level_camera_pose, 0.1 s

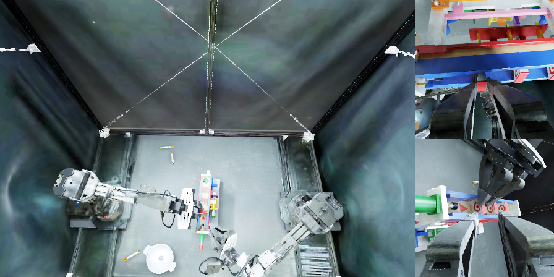R 37 970 103, -62 36 70, 15 -82 56, 22. L 1 1014 172, 53 85 4, 8 -10 99, 10. Camera 1244, 2 89 45, 100 -2 0
R509742276438536570515418556022 L500753293553585504508490599010

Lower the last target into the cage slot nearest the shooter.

R509743276438536570515418556022 L500754293553585504508491599000
